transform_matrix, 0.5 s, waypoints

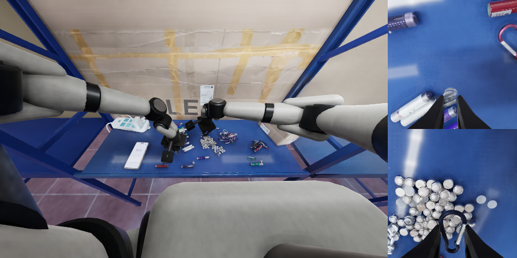R 470 -7 61, -2 1 -100, 95 30 -2, 20. L 362 144 63, 1 0 -100, 17 99 0, 11. Base. Camera 67 59 532, 68 -1 -73, -1 -100 0
right matrix: -0.303 0.953 -0.018 0.470 0.953 0.303 0.005 -0.007 0.010 -0.016 -1.000 0.061; gripper: 0.020
left matrix: -0.986 0.166 0.005 0.362 0.166 0.986 -0.005 0.144 -0.006 -0.004 -1.000 0.063; gripper: 0.011
base: 0.000 0.000 0.000

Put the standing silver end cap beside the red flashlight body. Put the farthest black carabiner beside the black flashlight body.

right matrix: -0.488 0.873 -0.023 0.427 0.873 0.488 -0.003 0.020 0.009 -0.021 -1.000 0.061; gripper: 0.013
left matrix: -0.984 0.176 0.013 0.346 0.176 0.984 -0.003 0.204 -0.013 0.000 -1.000 0.063; gripper: 0.004
base: 0.000 0.000 -0.002
